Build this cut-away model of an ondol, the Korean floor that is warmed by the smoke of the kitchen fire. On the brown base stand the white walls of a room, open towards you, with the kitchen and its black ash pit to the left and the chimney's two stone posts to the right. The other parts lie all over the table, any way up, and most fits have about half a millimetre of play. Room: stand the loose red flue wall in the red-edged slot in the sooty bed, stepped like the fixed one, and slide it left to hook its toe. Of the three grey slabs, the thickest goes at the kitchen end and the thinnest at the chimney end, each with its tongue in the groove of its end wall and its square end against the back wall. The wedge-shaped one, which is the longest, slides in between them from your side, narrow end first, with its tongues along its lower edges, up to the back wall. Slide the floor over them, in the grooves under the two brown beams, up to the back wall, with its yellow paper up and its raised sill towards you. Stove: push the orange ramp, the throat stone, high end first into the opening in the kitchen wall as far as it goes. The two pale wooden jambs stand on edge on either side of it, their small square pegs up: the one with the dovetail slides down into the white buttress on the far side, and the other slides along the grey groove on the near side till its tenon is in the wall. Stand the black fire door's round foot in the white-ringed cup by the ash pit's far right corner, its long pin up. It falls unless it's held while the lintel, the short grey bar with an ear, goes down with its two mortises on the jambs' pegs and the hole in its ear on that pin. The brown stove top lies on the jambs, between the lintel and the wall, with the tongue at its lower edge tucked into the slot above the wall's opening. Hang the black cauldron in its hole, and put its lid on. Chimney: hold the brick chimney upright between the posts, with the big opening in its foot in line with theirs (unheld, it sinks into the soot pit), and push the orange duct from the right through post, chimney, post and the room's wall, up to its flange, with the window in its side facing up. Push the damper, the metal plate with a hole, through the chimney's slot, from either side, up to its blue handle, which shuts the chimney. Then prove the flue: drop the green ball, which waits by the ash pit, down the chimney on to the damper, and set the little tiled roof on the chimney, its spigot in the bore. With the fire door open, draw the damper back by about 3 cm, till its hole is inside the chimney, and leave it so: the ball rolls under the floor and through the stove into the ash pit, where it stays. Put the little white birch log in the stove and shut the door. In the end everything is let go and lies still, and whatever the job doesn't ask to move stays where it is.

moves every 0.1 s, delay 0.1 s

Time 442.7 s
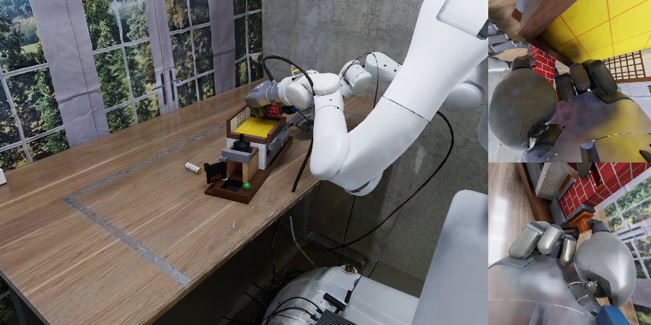C528 R532616549407499464500400503020e662579511 L526604533520587546408500540045e547577395

R499500497
R499500497
R499500497
R499500497
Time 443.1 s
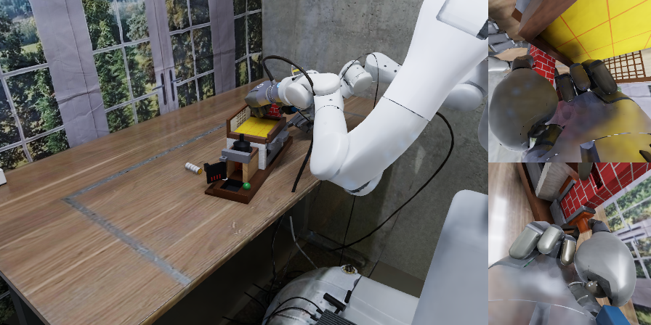C528 R532616549407499464500400503020e662580510 L526604533520587546408500540045e547577395

R499500497
R499500497
R499500497
R499500497
R499500497
R499500497
R499500497
R499500497
R499500497
R499499499
R499499500499500501490
R499499500499500501521
R499499500500500501521
R499500500500500500512
R502504505
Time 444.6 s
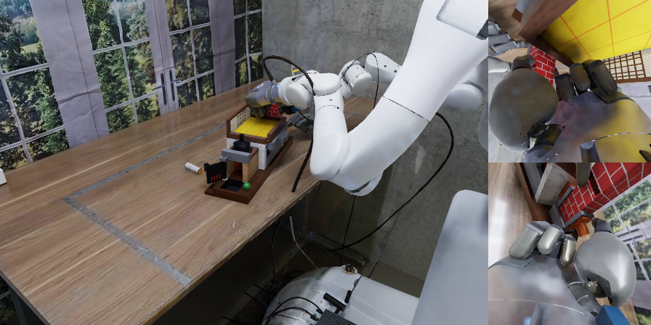C528 R531615547407497464502400504035e662580510 L526604533520587546408500540045e547577395

R502504505
R503504505
R503504505
R503504505
R503504505
R503504505
R502503505
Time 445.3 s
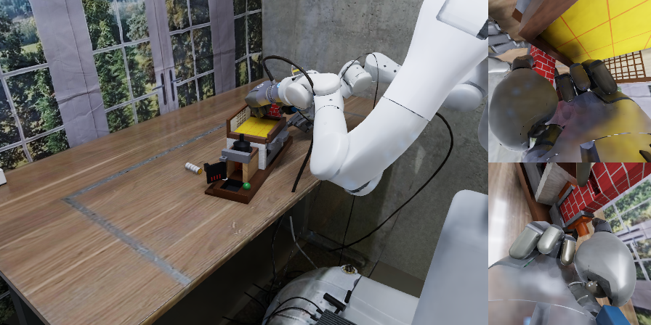C528 R531615548407497464501400504035e662580510 L526604533520587546408500540045e547577395

R502502503
R501501502
R501501502
R501501502
R501501502
R501501502
R501501502
hold
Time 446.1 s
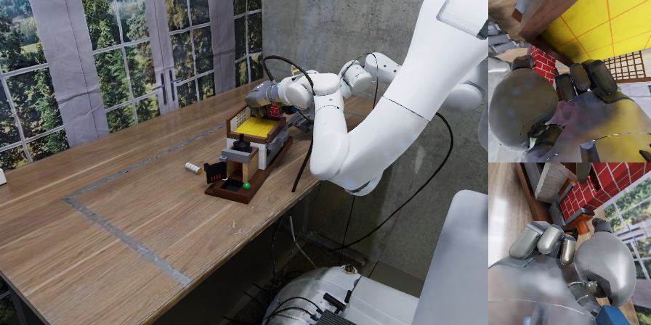C528 R532616548407498464501400504035e662580510 L526604533520587546408500540045e547577395

hold
hold
hold
L500500500500500500512
L500500500500500500512
